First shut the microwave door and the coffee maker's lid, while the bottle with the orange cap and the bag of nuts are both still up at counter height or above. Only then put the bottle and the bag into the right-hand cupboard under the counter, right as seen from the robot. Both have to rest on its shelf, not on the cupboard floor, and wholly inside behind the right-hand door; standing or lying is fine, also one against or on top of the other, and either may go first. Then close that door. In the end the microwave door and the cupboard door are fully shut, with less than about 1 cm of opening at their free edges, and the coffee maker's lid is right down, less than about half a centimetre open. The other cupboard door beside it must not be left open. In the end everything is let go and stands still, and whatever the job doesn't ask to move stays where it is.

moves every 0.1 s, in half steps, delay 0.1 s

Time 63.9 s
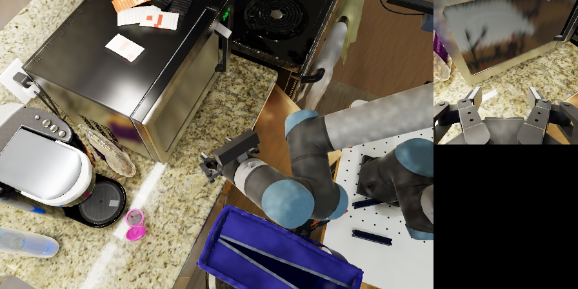C565 R495668323455565561581500559058

R412426441500474500500
R412426441500476500500
R411426441502474500500
R412426441502474500500
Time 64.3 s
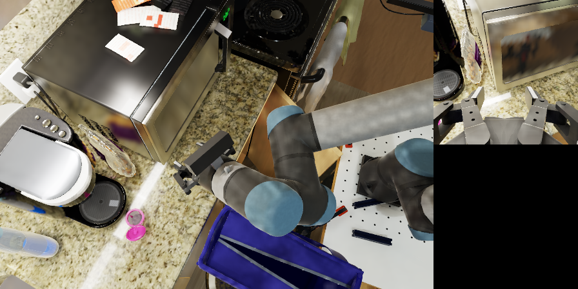C565 R480654313446565554570500571057

R412426441502474500500
R443454462500484500500
R472482483500494500500
R496502499
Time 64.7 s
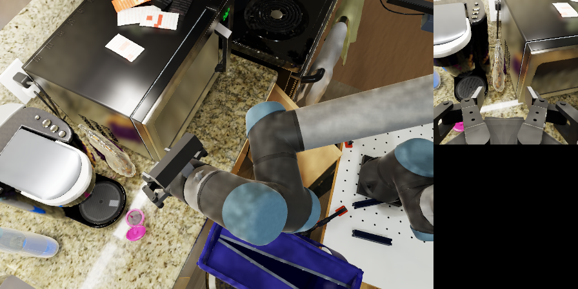C565 R469645306440564548562500579057

hold
hold
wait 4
R481516507
R431560527
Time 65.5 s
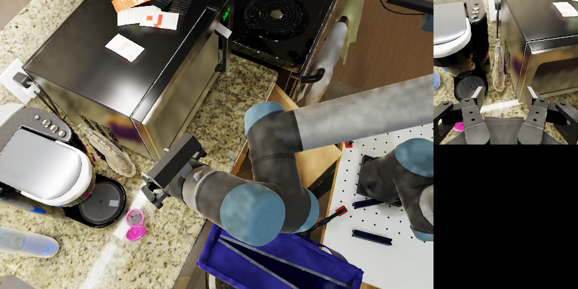C565 R469645306440564548562500578057

R375616554
R347658578
R361664582500498500500
R404624565
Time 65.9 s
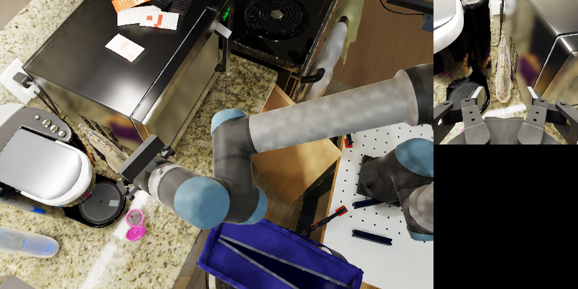C565 R445669317440564548562500579057

R456562535
R488514512
hold
hold
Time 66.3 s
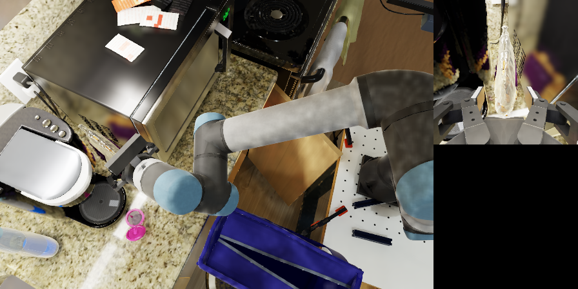C565 R439677321440564547561500579057

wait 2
R493508507
R486516512
R479522517
R479520517
R479518515
R481518515
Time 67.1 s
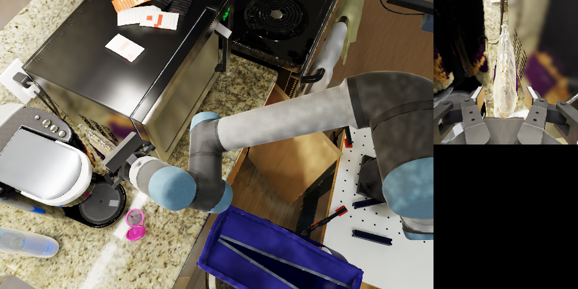C565 R436681324440564547561500579057

R479520515
R479522517
R484514510
R486514512
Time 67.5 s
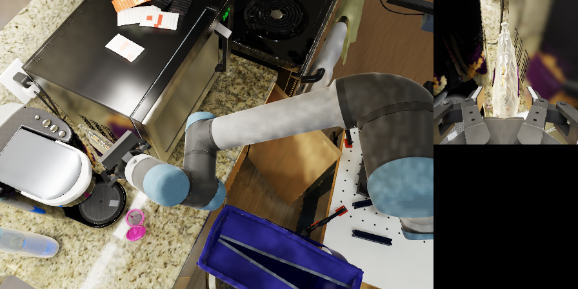C565 R432685327440564547561500579057

R484516512
R484518513
R491510507500500500460
R497502504500500500460
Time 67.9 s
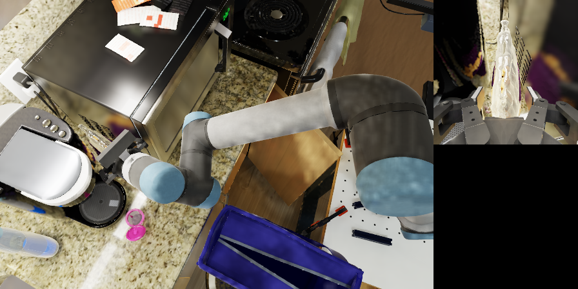C565 R430687328440564547561500579056

R498500500500500500460
R498500500500500500460
R498500500500500500465
R500500500500500500466
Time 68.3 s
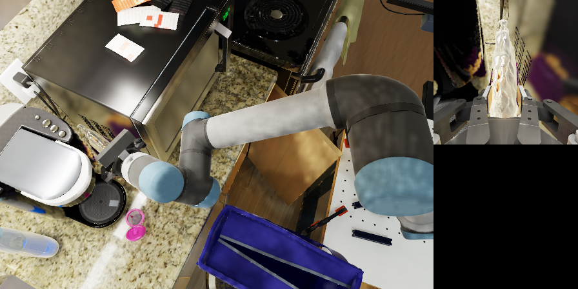C565 R430687328440564547561500579034

R500500500500500500466
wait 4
R512488492
R521474483
R537458472
R544450467
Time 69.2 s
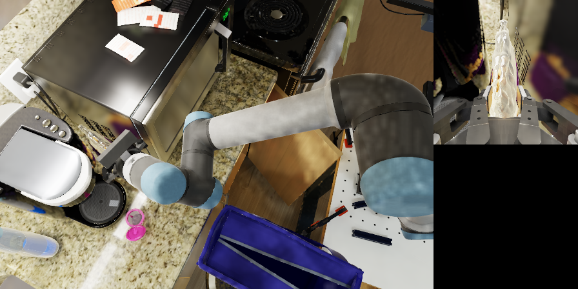C565 R433684326440564547561500579034

R560442455
R570434447
R581428440
R583426439
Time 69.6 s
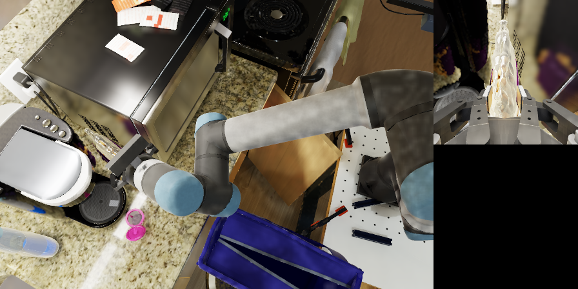C565 R444673318440565547561500579034

R583426437
R583426437
R585426441
R588426446
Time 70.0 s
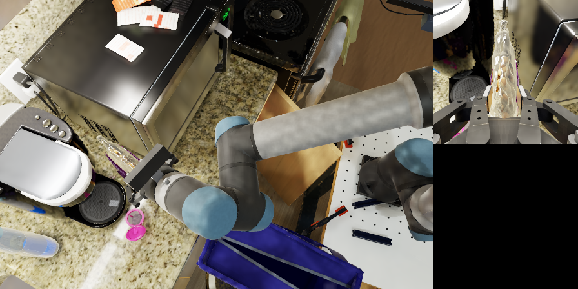C565 R458661307440565547561500579034

R592426457498504500490
R597424467496506497490
R602424484495508495490
R604426497495508495490
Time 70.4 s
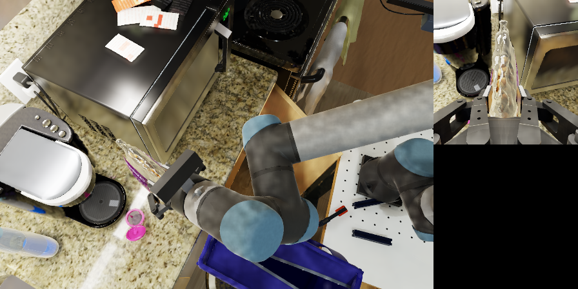C565 R474647300442566547564500577034

R605428505495508495490
R605428505495510493490
R605428505495510493490
R605428505495510493490
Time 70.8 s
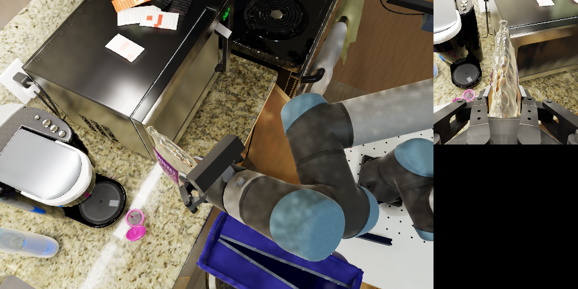C565 R492635301448571548568500573034

R568450505496506497490
R532474501
R502494500
R500496500
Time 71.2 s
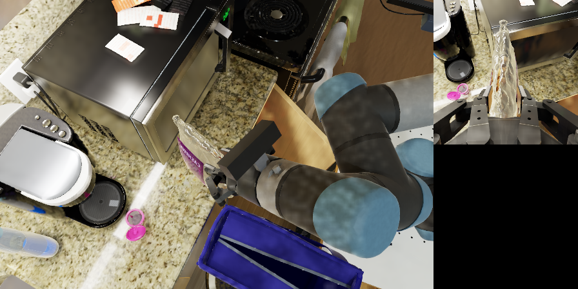C565 R501629302451572549570500572034

R500496500
R502496500
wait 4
R505512507500502498490
R522546528497506493490
R549596557494514487490
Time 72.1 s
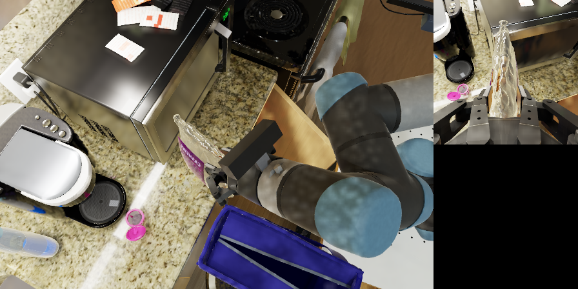C565 R501631303452573549571499571034

R582646582491520480490
R612680594488526476490
R640702596484530473490
R662710588482534473490
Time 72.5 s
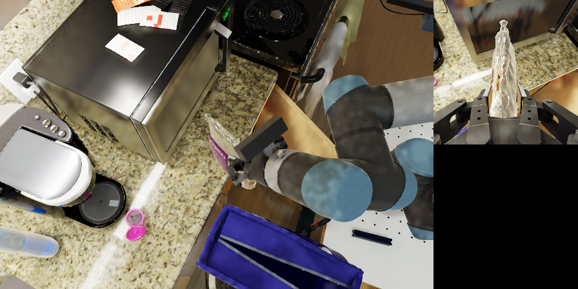C565 R519660318469581549580494560034

R674706574482536473490
R674690553482534475490
R659664534483530479490
R629628517487524484490
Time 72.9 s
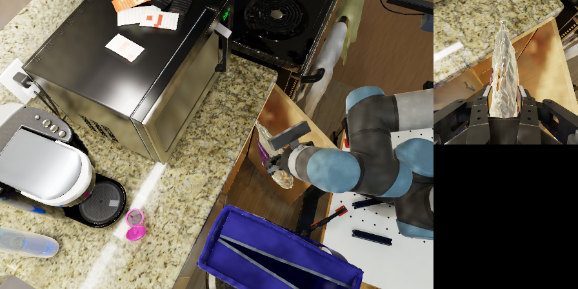C565 R550695329493590544589486543034

R586582508491516490490
R540538503495506495490
R512512500
R502504498
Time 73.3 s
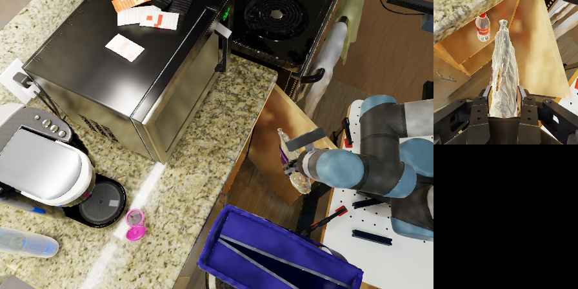C565 R560704330499591541591484538034

R504504499
R504504499
R504504499
hold
R498506500
R489518504
R478534509
R467554515500502498490
